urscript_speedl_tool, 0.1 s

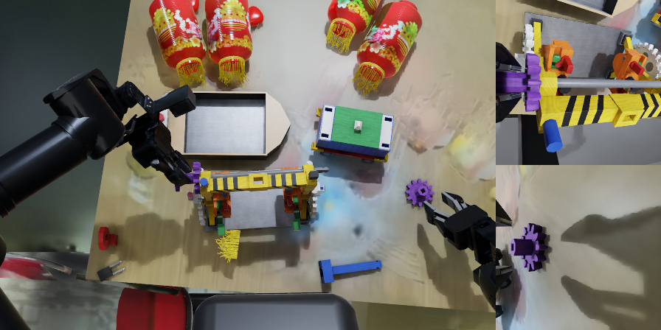R 423 1096 181, -32 71 63, -89 0 -45, 41. L -134 986 222, 52 72 -46, 6 -56 -82, 23. Camera 1162, 0 97 24, 100 0 0

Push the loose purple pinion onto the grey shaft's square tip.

speedl(in_tool([-0.002, -0.002, 0.058, 0.00, 0.00, 0.00]), a=5) # right
rq_move(154) # right
speedl(in_tool([0.000, 0.000, 0.000, 0.00, 0.00, 0.00]), a=5) # left
rq_move(255) # left
